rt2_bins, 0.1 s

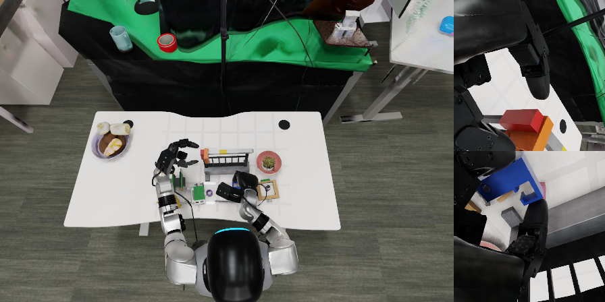R 299 -41 61, 2 39 -92, 100 -5 0, 42, tips -9 63 128, -2 115 127, -44 50 62. L 396 105 228, -4 -98 -19, -98 8 -19, 48, tips -16 -58 127, -17 -116 126, -52 -47 58. Camera 1 3 1077, 42 -2 -91, -8 -100 -2

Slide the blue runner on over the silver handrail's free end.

0 131 120 136 136 128 122 186 128 128 128 128 128 128 128 128 128 128 128 128 128 128 128 120 128 128 128 128 128 128 128 128 128
